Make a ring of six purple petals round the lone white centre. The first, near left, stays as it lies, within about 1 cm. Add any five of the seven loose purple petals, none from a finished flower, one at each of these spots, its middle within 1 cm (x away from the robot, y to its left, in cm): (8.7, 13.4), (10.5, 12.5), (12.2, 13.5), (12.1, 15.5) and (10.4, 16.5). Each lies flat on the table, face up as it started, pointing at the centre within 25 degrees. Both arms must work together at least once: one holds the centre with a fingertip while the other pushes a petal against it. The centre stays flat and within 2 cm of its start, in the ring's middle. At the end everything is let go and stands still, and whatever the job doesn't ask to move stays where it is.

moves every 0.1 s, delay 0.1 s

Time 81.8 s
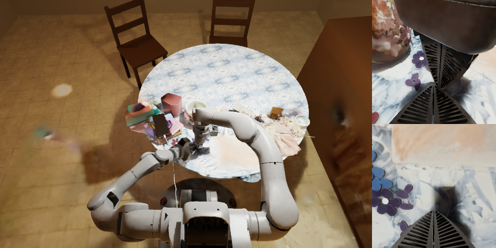C557 R514814410501600500504500400000e564690360 L508813411555564553570499429000e399739311

R502493498500501501523 L499502499
R505496500500501501523 L499502499
R502497500500501501516 L499502499
R499498501 L499502499
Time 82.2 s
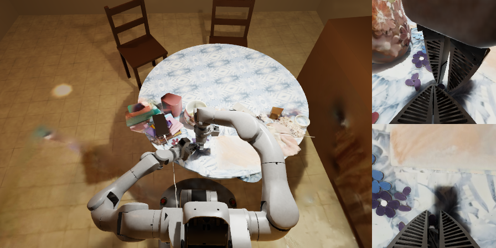C557 R515813409500600500503500400021e565689360 L508813411555564553570499429000e399739311

R498498501 L499502499
R498498501 L499501499
R498498501 L499501499
R498498501 L499502499
R498498501 L499502499
R498498501 L499502499
L499502499
L499502499
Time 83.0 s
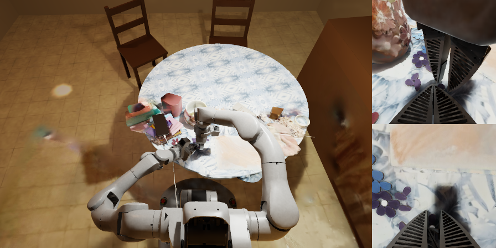C557 R515813409500600500503500400021e566688360 L508813411555564553570499429000e399739311

L499502499
L499502499
L499501499
R501501501500500500478 L499501499
R502503503500500500478 L499502499
R502505502500500500495 L499502499
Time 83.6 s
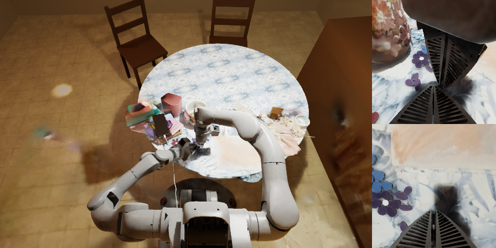C557 R515812410500600500502500400002e566688360 L508813411555564553570499429000e399739311

R502507499 L499502499
R502507498 L499502499
R503506499 L499502499
R503505499 L499502499
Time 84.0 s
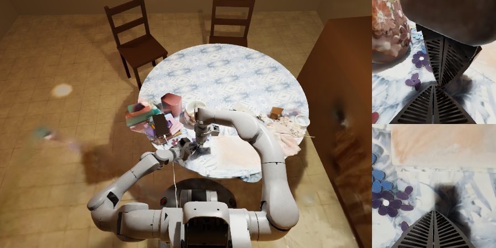C557 R514813410499600500502500400000e565689360 L508813411555564553570499429000e399739311

R503505499 L499501499
R503504499 L499501499
R503504500 L499502499
R503503500 L499502499
R504503499 L499502499
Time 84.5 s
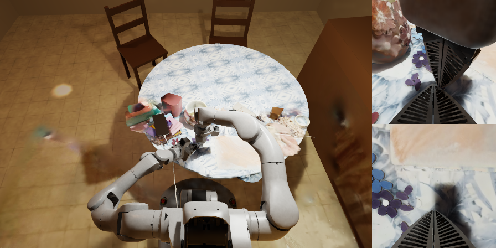C557 R514814411499600500502500400000e565690360 L508813411555564553570499429000e399739311

R503503498 L499502499
R502502498 L499502499
R502502499 L499502499
R502502499 L499502499
R502502499 L499501499
R502502499 L499502499
R502501499 L499502499
R502501499 L499502499
R502502499 L499502499
R502502499 L499501499
R502501499 L499501499
R501501498 L499502499
R499502498 L499502499
R498502498 L499501499
R497501497 L499502499
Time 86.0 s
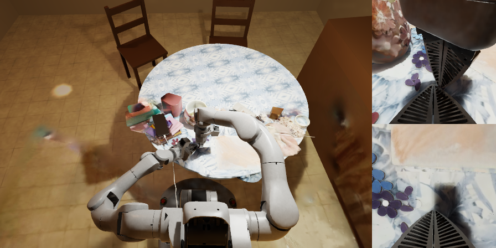C557 R514814411500600500502500400000e565690360 L508813411555564553570499429000e399739311

R496501497 L499502499
R495501496 L499502499
R495501496 L499502499
R495501496 L499502499
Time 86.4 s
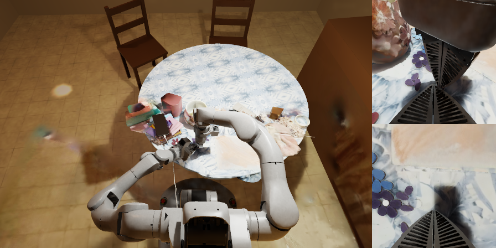C557 R514814411500600501502501400000e564690360 L508813411555564553570499429000e400739311

R495501496 L499502499
R495500496 L499502499
R496496496 L499502499
R496492496 L499502499
R499493497499500501523 L499501499
R503495500500500501523 L499502499
